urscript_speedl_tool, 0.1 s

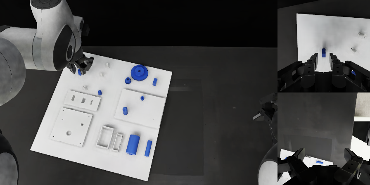R 249 506 103, 0 100 3, 1 3 -100, 85. L -209 777 403, 0 100 -2, 98 0 -17, 26. Camera 822, 0 93 38, 100 0 0

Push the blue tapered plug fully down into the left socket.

speedl(in_tool([0.000, 0.000, 0.000, 0.00, 0.00, 0.00]), a=5) # right
rq_move(0) # right
speedl(in_tool([-0.002, 0.000, 0.007, 0.00, 0.00, 0.00]), a=5) # left
rq_move(177) # left
